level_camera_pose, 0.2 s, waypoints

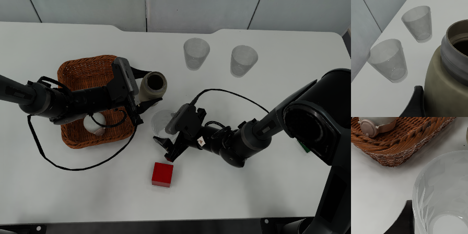R 21 639 302, -69 56 46, 55 0 84, 79. L -22 554 375, 82 31 48, 38 34 -86, 66. Camera 701, 6 88 47, 100 -7 0
R505660325431556546555500584079 L494639344582531548538534414066

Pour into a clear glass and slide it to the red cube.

R514659319429556542550499587038 L493637349580529553549519415025
